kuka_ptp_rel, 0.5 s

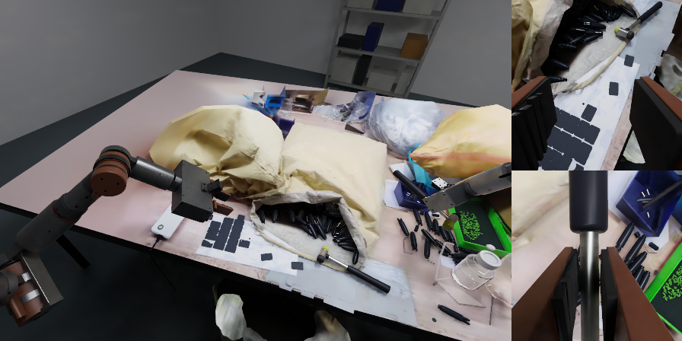R joints -87 37 115 -115 52 102 -7, 630 -550 196, 45 -3 -89, 34 -92 20, 12. L joints -120 -77 131 -114 -44 76 9, 582 69 244, 15 -73 -66, -98 -20 0, 41. Torso joints 465. Base. Camera 152 -2 751, 74 -2 -67, -1 -100 1

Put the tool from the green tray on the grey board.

R: PTP_REL {A1 12.89, A2 3.13, A3 -23.78, A4 -0.79, A5 -2.07, A6 -7.95, A7 7.22}
R: GRIP(0.0)
L: GRIP(40.3)
